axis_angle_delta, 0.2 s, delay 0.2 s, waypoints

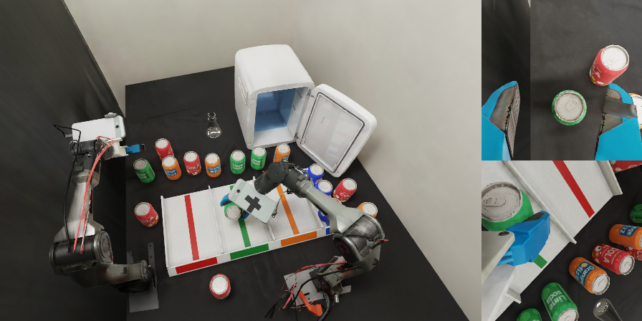R 230 2 103, -4 53 -85, 43 78 46, 74. L 430 403 215, 60 14 -79, 19 -98 -3, 74. Camera -131 -11 971, 56 -2 -83, -1 -100 2

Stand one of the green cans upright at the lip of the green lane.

right position: -3.0 0.7 0.0; rotation: 0.11 0.84 -0.53 22.9; gripper: 3.5
left position: 0.0 -0.1 0.0; rotation: 0.87 0.45 0.19 0.3; gripper: 7.4
